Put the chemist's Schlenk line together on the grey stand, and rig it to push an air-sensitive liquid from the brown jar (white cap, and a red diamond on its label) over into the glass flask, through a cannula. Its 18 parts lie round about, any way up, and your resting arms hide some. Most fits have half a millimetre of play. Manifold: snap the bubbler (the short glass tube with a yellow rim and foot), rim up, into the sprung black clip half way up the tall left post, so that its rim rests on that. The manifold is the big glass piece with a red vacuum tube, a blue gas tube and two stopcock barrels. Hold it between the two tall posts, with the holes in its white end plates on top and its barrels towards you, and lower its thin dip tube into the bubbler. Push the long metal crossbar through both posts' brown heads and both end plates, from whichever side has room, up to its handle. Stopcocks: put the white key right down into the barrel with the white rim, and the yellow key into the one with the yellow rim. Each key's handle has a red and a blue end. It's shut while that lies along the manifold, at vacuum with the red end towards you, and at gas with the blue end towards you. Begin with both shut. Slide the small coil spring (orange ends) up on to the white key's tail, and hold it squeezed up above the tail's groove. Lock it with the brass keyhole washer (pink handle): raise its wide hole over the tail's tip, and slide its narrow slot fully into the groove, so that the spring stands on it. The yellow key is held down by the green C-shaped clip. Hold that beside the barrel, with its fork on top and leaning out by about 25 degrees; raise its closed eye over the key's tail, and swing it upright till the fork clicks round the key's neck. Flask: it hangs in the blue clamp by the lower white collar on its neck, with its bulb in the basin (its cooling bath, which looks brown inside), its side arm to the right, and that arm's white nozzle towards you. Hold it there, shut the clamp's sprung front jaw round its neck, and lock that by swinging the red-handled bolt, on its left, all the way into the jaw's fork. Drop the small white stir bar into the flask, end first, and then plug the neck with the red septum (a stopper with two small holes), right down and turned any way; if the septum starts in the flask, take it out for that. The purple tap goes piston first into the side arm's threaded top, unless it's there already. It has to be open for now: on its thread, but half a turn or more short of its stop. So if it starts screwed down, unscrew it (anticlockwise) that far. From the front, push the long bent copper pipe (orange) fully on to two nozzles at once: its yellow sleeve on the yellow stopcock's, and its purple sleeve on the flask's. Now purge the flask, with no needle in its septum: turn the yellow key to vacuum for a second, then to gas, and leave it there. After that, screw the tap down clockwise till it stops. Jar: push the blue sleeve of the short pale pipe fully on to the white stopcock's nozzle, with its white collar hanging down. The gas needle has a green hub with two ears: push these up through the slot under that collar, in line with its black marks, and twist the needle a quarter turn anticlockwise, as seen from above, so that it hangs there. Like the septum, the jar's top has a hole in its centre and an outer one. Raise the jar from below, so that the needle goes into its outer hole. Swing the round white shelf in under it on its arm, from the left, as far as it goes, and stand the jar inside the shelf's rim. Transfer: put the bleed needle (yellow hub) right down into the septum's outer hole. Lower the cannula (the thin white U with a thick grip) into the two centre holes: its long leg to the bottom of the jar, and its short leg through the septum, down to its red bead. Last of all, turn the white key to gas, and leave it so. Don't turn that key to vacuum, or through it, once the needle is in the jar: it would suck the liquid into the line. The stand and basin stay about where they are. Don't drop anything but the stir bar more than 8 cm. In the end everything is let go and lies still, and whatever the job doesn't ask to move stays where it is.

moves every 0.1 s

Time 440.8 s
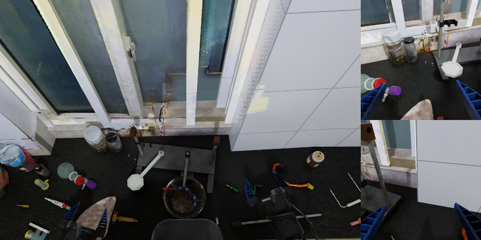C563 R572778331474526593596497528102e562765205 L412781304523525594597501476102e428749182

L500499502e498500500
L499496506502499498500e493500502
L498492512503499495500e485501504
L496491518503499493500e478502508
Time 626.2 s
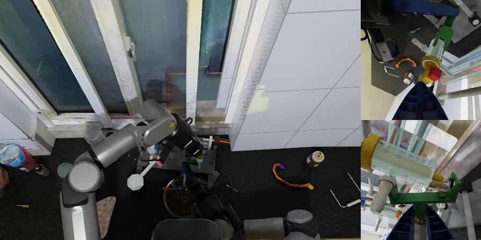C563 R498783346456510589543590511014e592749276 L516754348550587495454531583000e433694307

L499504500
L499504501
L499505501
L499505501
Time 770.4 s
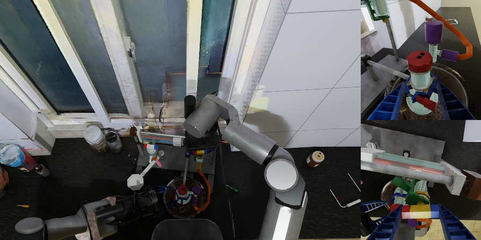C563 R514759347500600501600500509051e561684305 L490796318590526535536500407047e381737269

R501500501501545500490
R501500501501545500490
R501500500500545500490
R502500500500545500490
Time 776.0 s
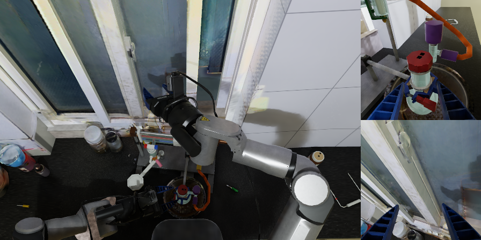C563 R474699382449534579585533541065e571673296 L490796318590526535536500407047e381737269

R492491500509494495500e501501500
R488487500513490492500e501502501
R485487498517487489500e502503501
R484484497521485487500e503504501
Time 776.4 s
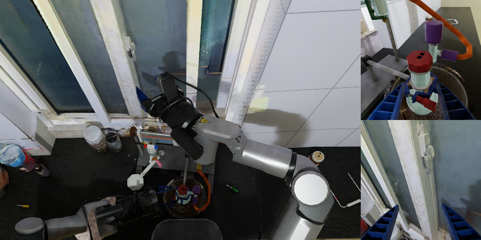C563 R468692381439522576579509560065e571673297 L490796318590526535536500407047e381737269

R482486493524483484500e503504501
R479488488527482482500e503505501
R477491482530480480500e503505501
R476496476532478478500e504505501
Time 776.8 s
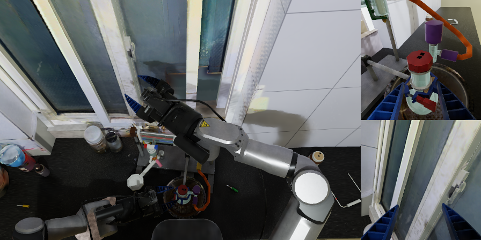C563 R459686374423509563554459573065e572675297 L490796318590526535536500407047e381737269

R477503471534478476500e504506501
R479511466536477475500e504506501
R481520461537476475500e505506501
R487530459537475474500e505506501
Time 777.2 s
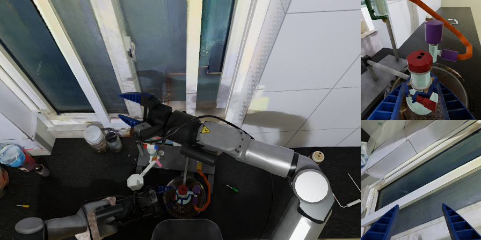C563 R450691358408511537508411545065e574677298 L490796318590526535536500407047e381737269

R492539458537474474500e505506501
R499546459537474474500e505506501
R506553461535474475500e505506501
R513557464533473475500e504506501
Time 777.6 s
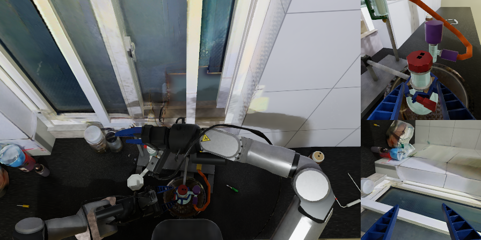C563 R451710341406532510466407483065e576679298 L490796318590526535536500407047e381737269

R520559468531473476500e504506501
R526558474529474477500e504505500
R531557478525475479500e504505500
R534553482522476480500e504505500
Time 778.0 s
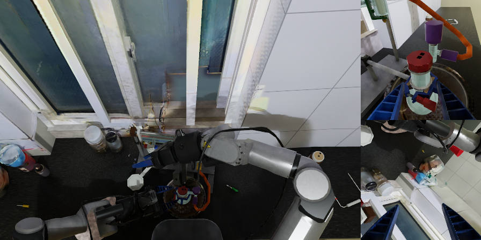C563 R461731331417556496458435437065e577681298 L490796318590526535536500407047e381737269

R536549487519478481500e503505500
R534541490516480484500e503504500
R531534493513483487500e503503500
R526527495509486489500e502503500
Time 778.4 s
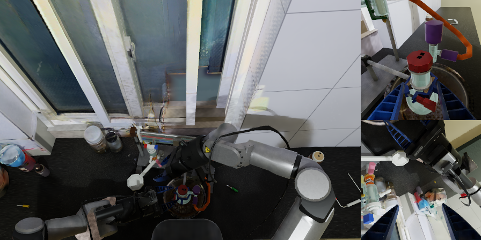C563 R476750327437577492471466411065e578682298 L490796318590526535536500407047e381737269

R520519497506490491500e501502501
R511511500504495495500e501502500
R504504500e500501500
R501502498
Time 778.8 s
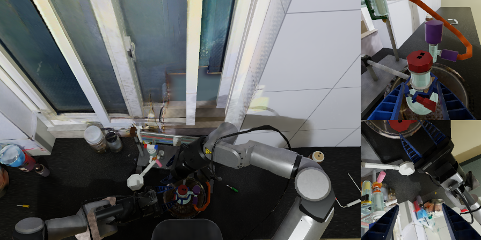C563 R480754327442581492475472407065e579683298 L490796318590526535536500407047e381737269

hold
hold
hold
R503505496502495498500e499501501
R512515486507484492500e497502503
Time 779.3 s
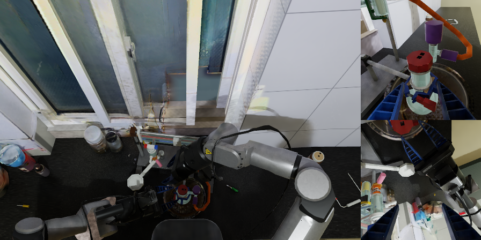C563 R482756326445583491480476405065e578683298 L490796318590526535536500407047e381737269

R523527475512471485500e494503505
R532533471515460481500e491504507
R541533477516455478500e490505508
R544527487516455478500e490506507
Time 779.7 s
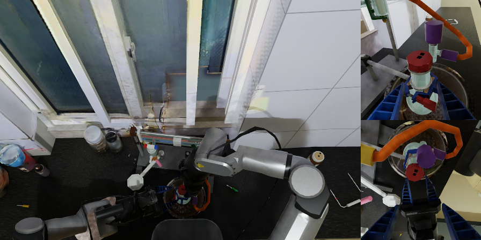C563 R498769318478597490535499406065e575685301 L490796318590526535536500407047e381737269

R540518496514459480500e491505506
R532511501510468483500e492504505
R519505502506480490500e494503504
R506502500502492496500e498502502
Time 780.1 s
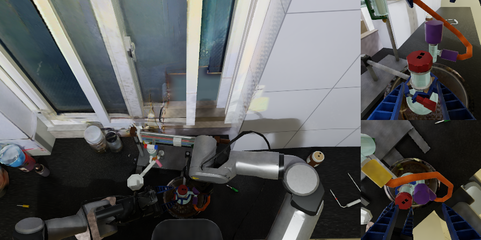C563 R510773319500600500569500427065e573686302 L490796318590526535536500407047e381737269

hold
hold
hold
hold
R499512501e499506503
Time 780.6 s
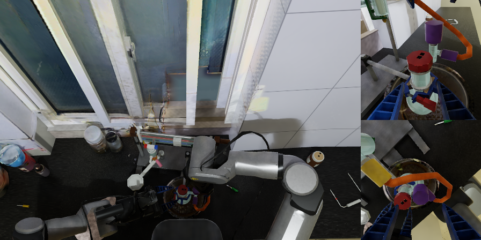C563 R510773319500600500569500428065e572687303 L490796318590526535536500407047e381737269

R500534501500502500500e497517506
R502540498e497519507
R503523495e499511504
R500505497
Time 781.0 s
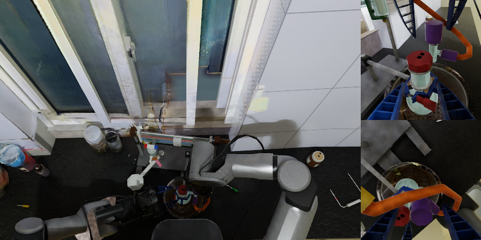C563 R510784319500600500568500427065e572692304 L490796318590526535536500407047e381737269

hold
hold
hold
R500500499499500500460
R500500500499500500460
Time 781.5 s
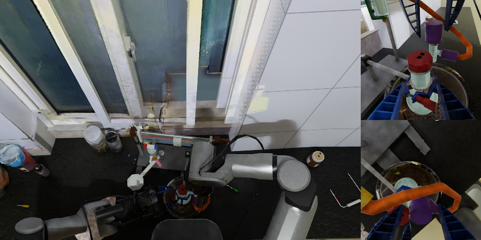C563 R510784319500600500568499426041e571692304 L490796318590526535536500407047e381737269

R500500501500500500460
R500500500500500500469
R500500500500500500472
R500500500500500500472
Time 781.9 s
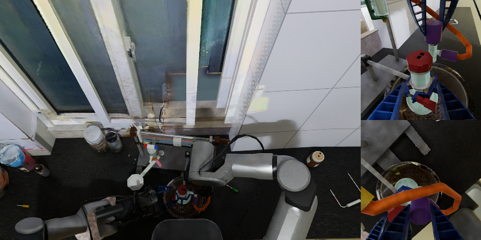C563 R510784319500600500568499427029e571692304 L490796318590526535536500407047e381737269

R500500500500500500472
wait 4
R500501500500520500490
R500501500500540500490
R500501501500544500490
R500501501500544500490
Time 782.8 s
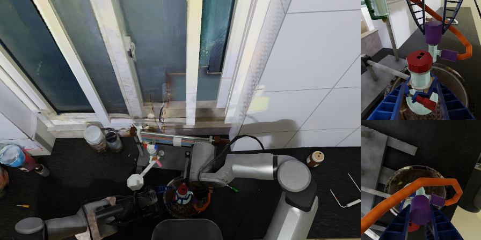C563 R510784319500600499518499402028e571690304 L490796318590526535536500407047e381737269

R500501501501545500490
R500501500501545499490
R500501500500544500490
R500501500500544500490
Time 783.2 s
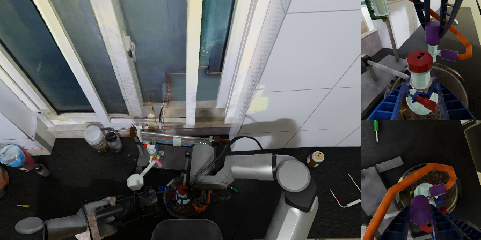C563 R510785319500600499450500414028e571688304 L490796318590526535536500407047e381737269

R501501500500545500490e494490499
R500501500500544499490e493491500
R500501500500544499490
R500501500500544499490
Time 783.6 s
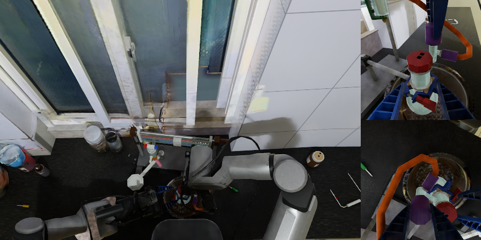C563 R510785319500600499409500458028e569686304 L490796318590526535536500407047e381737269

R501501500500545500490
R500501500501545500490
R500501500500544499490
R500501499500544499490e498505503
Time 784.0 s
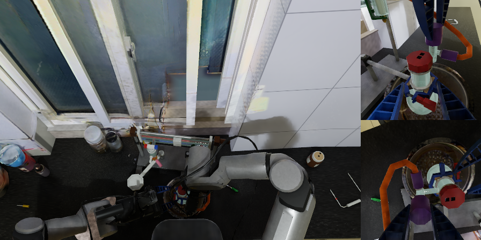C563 R511785319500600499403501526028e566684304 L490796318590526535536500407047e381737269

R500501500500545500490e500507503
R500501499500545500490
R500501500500536500490
R500501500500526500490
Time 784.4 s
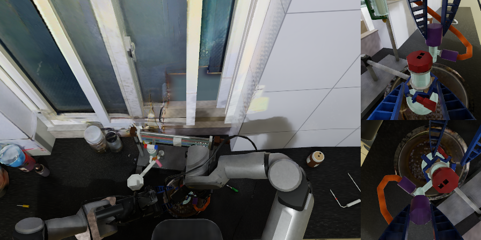C563 R511785319500600499438501579028e566685304 L490796318590526535536500407047e381737269

R500501500500525500490
R500501500500525500490e501506502
R500501500500525500490e502507502
R499501500500525500490
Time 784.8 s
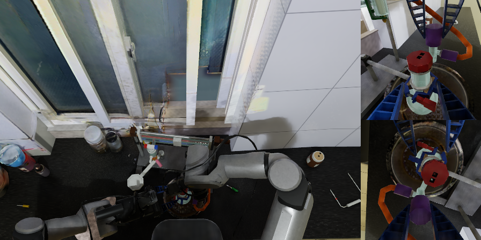C563 R511785319500600499477501597028e566686304 L490796318590526535536500407047e381737269

R499501500500525500490
R500501500500524500490
R500501500500524500490
R499501500500525500490
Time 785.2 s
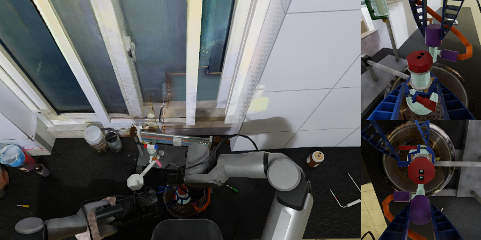C563 R511786319500600499514501599028e565685304 L490796318590526535536500407047e381737269

R499501501500525500490e501505501
R499501501500525500490e502506501
R499501500500525500490
R500500500500500500490
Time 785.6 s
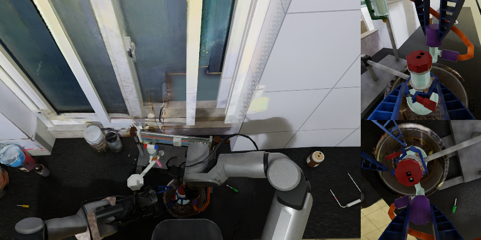C563 R511786319501600499543500590029e565686305 L490796318590526535536500407047e381737269

R500500500500500500490
R499500498499507500490
hold
R500500500500506500490
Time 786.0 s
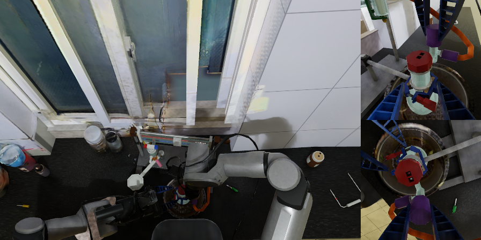C563 R511786318501600499545501589029e565686305 L490796318590526535536500407047e381737269

R500500500501512500490
R500500500500500500490
R500500500500500500490
R499500499500504500490
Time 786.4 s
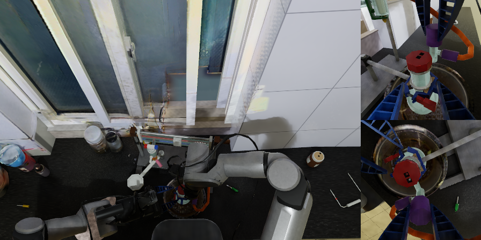C563 R511785318501600499552500586029e565686305 L490796318590526535536500407047e381737269

hold
R500500500500500500514
R500500500500500500513
R500500500500500500510
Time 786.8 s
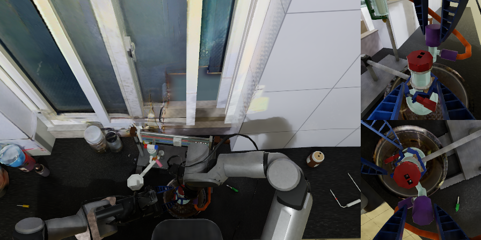C563 R510785318500600499552500585039e565686305 L490796318590526535536500407047e381737269

hold
hold
hold
R500488501e502495498
R500467501e505486493
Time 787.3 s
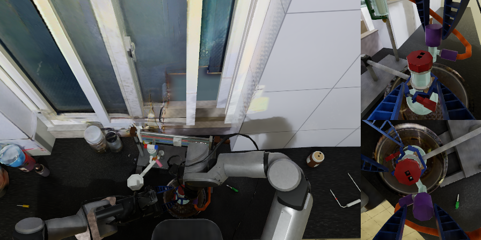C563 R511784318502600499552500585040e565685304 L490796318590526535536500407047e381737269

R498460503e506483491
R498477504e504490495
R499494502
hold
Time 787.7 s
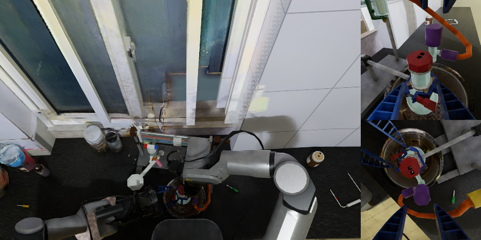C563 R510774318501600499552500585040e567681302 L490796318590526535536500407047e381737269

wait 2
L498499501498498498500e499501498
L490497506492493495500e496500492
L478496514483486490500e492499485
L465495521477479485500e489498479
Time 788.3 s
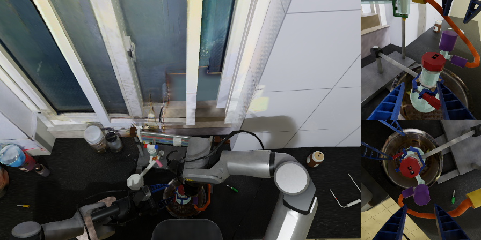C563 R510774318501600499552500585040e567681302 L483795322587522544548479415047e379737265

L452497525473473482500e487496474
L437500528470468478500e486493470
L425501528470465475500e486490469
L412505526472463474500e487486469
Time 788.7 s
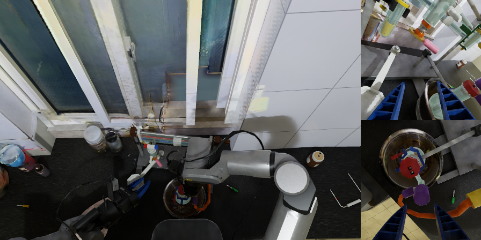C563 R510774318501600500552500585040e567681302 L455794333566518573561430462047e374733253

L402506520475462474500e488483470
L397508512478461475500e490480472
L397507504483462477500e492479475
L404505496487466480500e494480480
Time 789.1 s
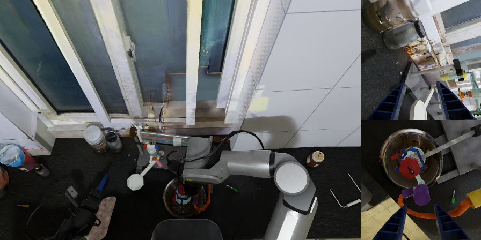C563 R510774318501600499552500585040e567681302 L413796336525523594534407514047e371726242

L414504491491470483500e495481484
L428501489495474487500e497484489
L446501489497481491500e498488492
L469500493498490495500e499492495
